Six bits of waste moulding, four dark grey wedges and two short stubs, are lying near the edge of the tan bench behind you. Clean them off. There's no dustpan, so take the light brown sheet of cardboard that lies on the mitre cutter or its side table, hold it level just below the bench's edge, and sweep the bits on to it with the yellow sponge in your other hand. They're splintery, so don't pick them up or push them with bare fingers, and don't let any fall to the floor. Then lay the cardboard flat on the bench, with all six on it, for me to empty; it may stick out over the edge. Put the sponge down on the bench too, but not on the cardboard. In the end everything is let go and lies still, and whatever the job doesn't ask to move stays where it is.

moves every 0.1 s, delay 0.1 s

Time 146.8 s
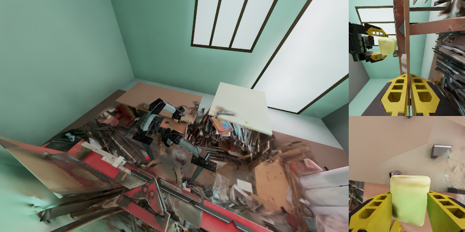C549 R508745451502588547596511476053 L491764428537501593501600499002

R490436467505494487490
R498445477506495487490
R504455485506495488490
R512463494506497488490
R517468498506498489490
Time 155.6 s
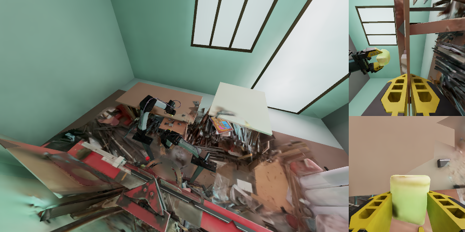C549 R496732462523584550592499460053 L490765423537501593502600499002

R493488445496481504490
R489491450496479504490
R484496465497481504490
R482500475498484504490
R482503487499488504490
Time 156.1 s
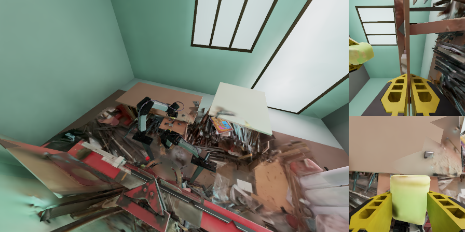C549 R500724444515585551597498474053 L490765423537501593502600499002

R484505494499492504490
R486505497499495504490
R489505497500497503490
R490504498500498503490
R491504498500498503490
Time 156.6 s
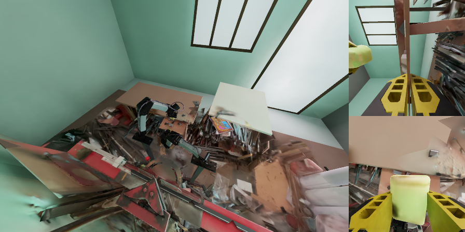C549 R498724442510585551598500482053 L490765423537501593502600499002

R492504498
R493503498
R496502498
R498501499
hold
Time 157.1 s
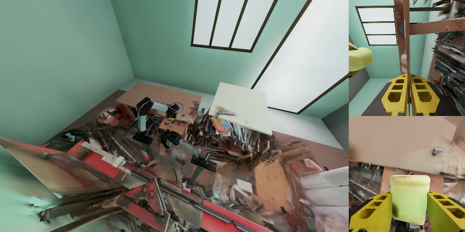C549 R496725442507586551599502483053 L490765423537501593502600499002

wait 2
R505500504500501499490
R509501508501502499490
R520502519502503499490
R533503529504505498490
R547505542505506498490
R551508549506507498490
R552509553506507498490
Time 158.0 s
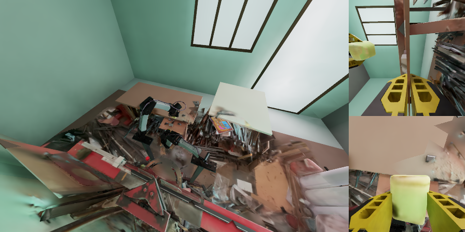C549 R505725449510584554598501480053 L490765423537501593502600499002

R551509554507508498490
R551509552507509498490
R551511551507509499490
R548514547506509499490
R544518543506509499490
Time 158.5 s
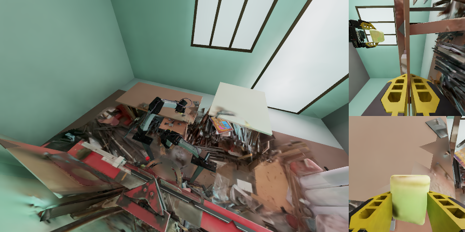C549 R525726468517578560596500473053 L490765423537501593502600499002

R536524536505509499490
R533528532504508499490
R529531528504508499490
R527531525504507498490
R520532519503506498490
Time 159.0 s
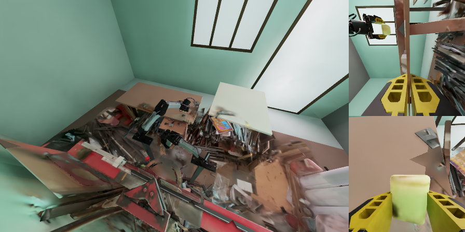C549 R538732480522573564594502466053 L490765423537501593502600499002

R515532515502505498490
R510532512501504498490
R508532510500503498490
R506530509500503497490
R506528508500502497490
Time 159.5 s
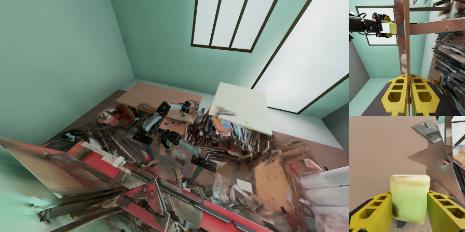C549 R541743483523573564593503463053 L490765423537501593502600499002

R503523505499503498490
R500522502498503499490
R495521496495504500490
R490521491493505502490
R486517487491506503490
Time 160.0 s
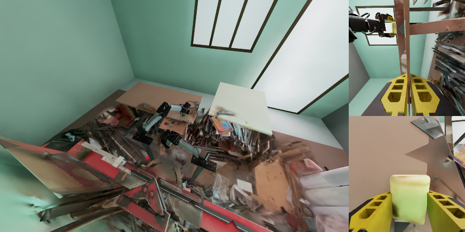C549 R541746482524574563592502462053 L490765423537501593502600499002

R485508484490507503490
R482509480489507504490
R481509478488507505490
R480508477489506504490
R480508476490506504490
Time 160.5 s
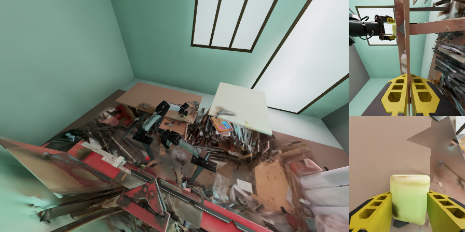C549 R535748476524580555590502457053 L490765423537501593502600499002

R478507475492505503490
R479507476494504502490
R479507476495503501490
R481507477496503500490
R483506476496503500490
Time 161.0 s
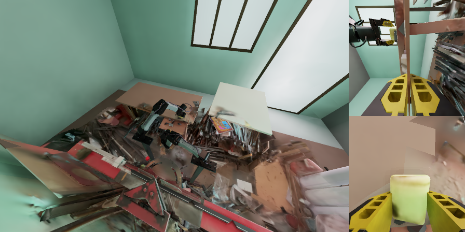C549 R525748466522584549590502456053 L490765423537501593502600499002

R484506476496503500490
R485501478496503500490
R487496479496503499490
R491485482497502499490
R495475485497502498490
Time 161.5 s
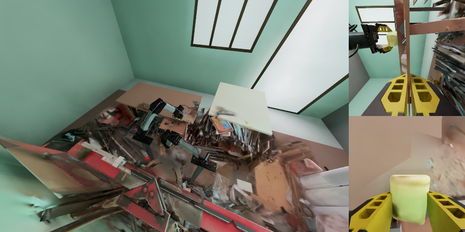C549 R517747459520586547589503455053 L490765423537501593502600499002

R494467495498499497490
R489463502499496497490
R473471513499490498490
R459481521498484499490
R443492532498478500490
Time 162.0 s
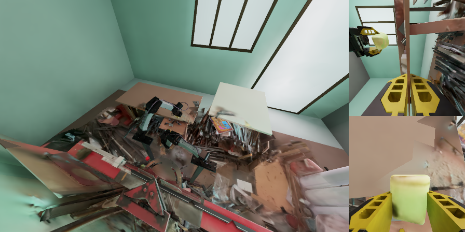C549 R513734458521585548591501459053 L490765423537501593502600499002

R437497538498476501490
R438499540499476501490
R441498541500477500490
R443498542500478499490
R444499543501479499490
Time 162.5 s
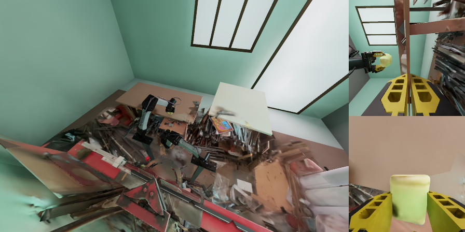C549 R486733474502586550600503492053 L490765423537501593502600499002

R451499542501481499490
R457500541502483499490
R470505531501487499490
R479512521499491500490
R489514511497495500490
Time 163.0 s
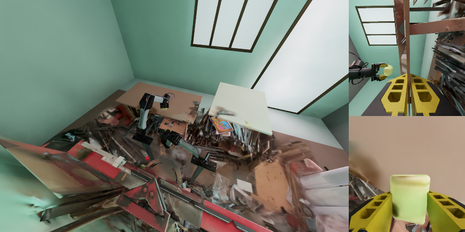C549 R469730487492585553599501512053 L490765423537501593502600499002

R496512507498498500490
R499509506
R499509506
R499509506
R500509506
R500508506
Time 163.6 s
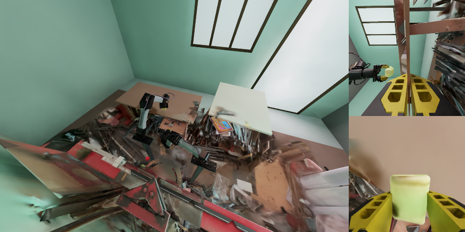C549 R468732487491585551599502515053 L490765423537501593502600499002

R500505505
R501501503
R502499503
R502499502
R502499501
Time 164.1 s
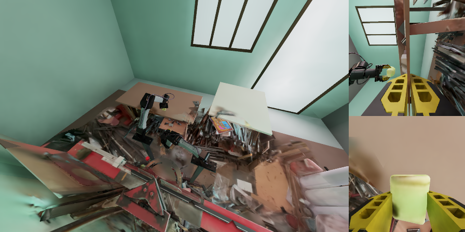C549 R467733489490586551599502516053 L490765423537501593502600499002

hold
hold
hold
R499504501 L498500498
R497506502499499500490 L496500496
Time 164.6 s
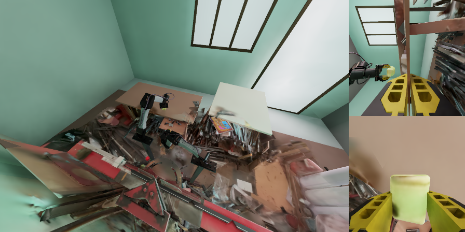C549 R467733489491585551599502515053 L490765423537501593502600499002

R493514505 L492500492
R489519508499497501490 L487500487
R489524509 L481500480
R489525509501498500490 L479501474
R494521507 L482502471
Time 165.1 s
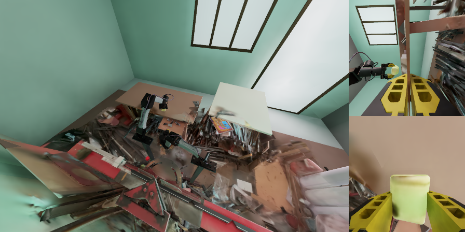C549 R464740491489586549598502518053 L485764420536500593501600499002

R497519505 L486503470
R498519500 L493501473500503499499
R498521496 L498498475500503499499
R497519494 L504490480500503499499
R497515494 L508485483499503499499
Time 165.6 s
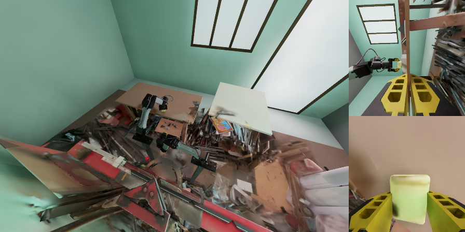C549 R464746494490585552598500520053 L479763410535500594501600500002

R497510494 L511473488499503499499
R497508494 L510462493
R496508493497500502490 L511460499
R496508492497500502490 L514464503
R496509492497500502490 L519475512
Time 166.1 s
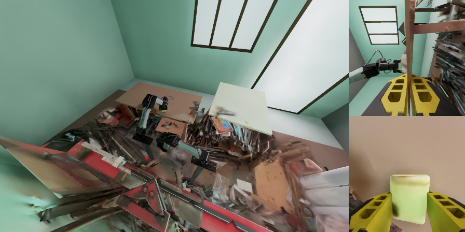C549 R464747494490585552598500520053 L482752407536500593502600499002

R496508492497501502490 L523483520
R497506494498500502490 L526491531
R497505495 L526495538
R498504496 L523497542
R498504496 L520498543
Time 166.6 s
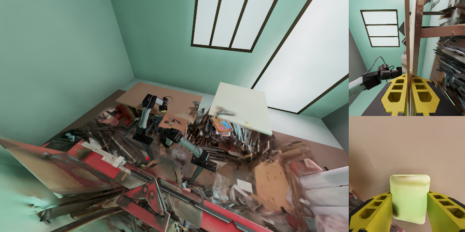C549 R463748493490585552598500520053 L492747417540501592502600499002

R498503497 L517498544501497500499
R498503497 L515499544500496500499
R498502497 L516503544499496499499
R498502497 L518509542498496497499
R499502498 L517512539498496497499
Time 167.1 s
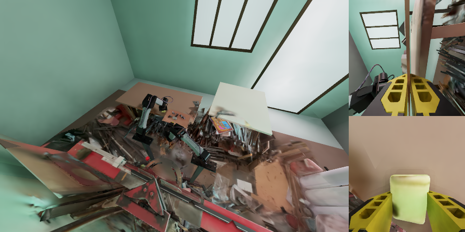C549 R463748493489585551598500520053 L502743438540500591499600501002

R499502498 L516517535497496497499
R499502498 L512526525496496496499
R499502498 L509533517495496495499
R499501499 L505536508496496496499
L501535502496497496499
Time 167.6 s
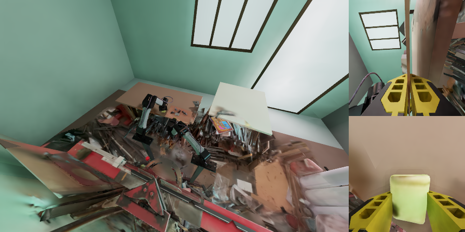C549 R463748493489585552598501520053 L508743450540499592498600502002

L499531499497497497499
L500527498498498498499
L501523497498499498499
L502521497
L502519496
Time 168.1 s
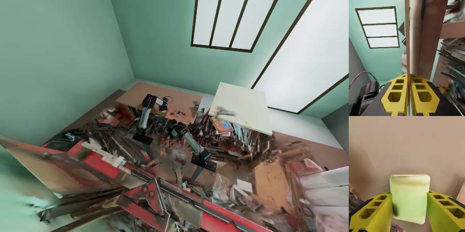C549 R463748493489585552598501520053 L508749451538500592500600500002

L502518496
R499501499499500500540 L503518496498499498540
R499501499499500500540 L503518496498499498540
R501500501500500500529 L503518495498499498528
R504491507504501497500 L503517495
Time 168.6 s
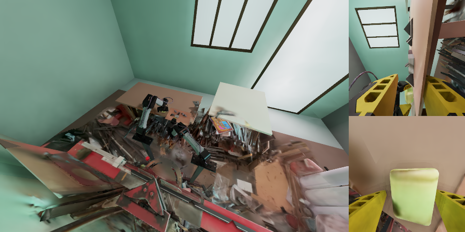C549 R462752490486587547598505519091 L508749451538500593499600501041

R506487511506500497500 L503515496498500498500
R506487511506500496500 L502512497498500498500
R506487510505500497500 L501506499
R505488508504500497500
R504490506503500498500
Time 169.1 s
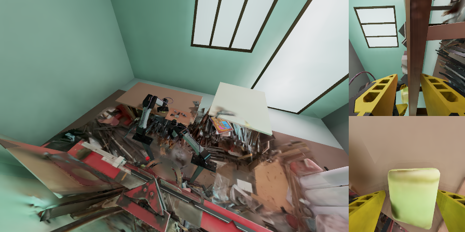C549 R462752491487587548598504519094 L508754450537501593500600499043

R503490505502500498500
R503487504
R503483503
R503474501 L498499498
R502468498 L495499496499500500500
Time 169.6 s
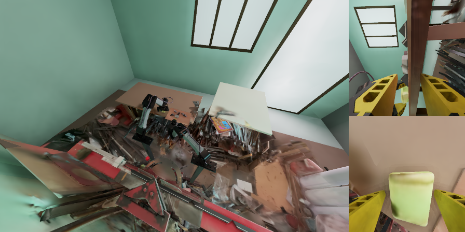C549 R462749492488586550598503519094 L508754450537500593501600499043

R504457493500504499500 L489499489498500500500
R505449488499506499500 L483500483496500501500
R508441478499512500500 L473499474494500502500
R509440469497517501500 L468495469493501503500
R509449462495521502500 L468486471493502505500
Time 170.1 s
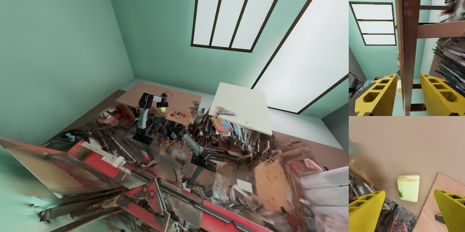C549 R463728491492583555599499515094 L503758444535505594502600494043

R511459459493522503500 L470479474494503506500
R509478464492519503500 L481481481495504505500
R507492470492515504500 L490486485496505504500
R504505478492510504500 L500493490497505502500
R503511483492507503500 L505495493498505500500
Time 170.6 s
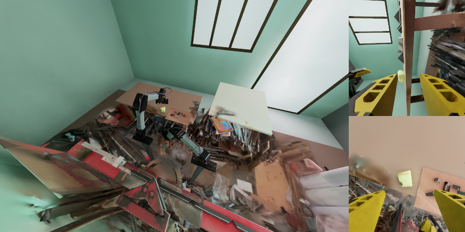C549 R466708483503583556600499495094 L492755436533513593497599487043

R503512487494505502500 L505492495499504500500
R503510489495504501500 L503489496500504501500
R503509491496503501500 L502487497501503501500
R503508492496503501500 L502486497501503501500
R502506493497502501500 L500485498502503501500
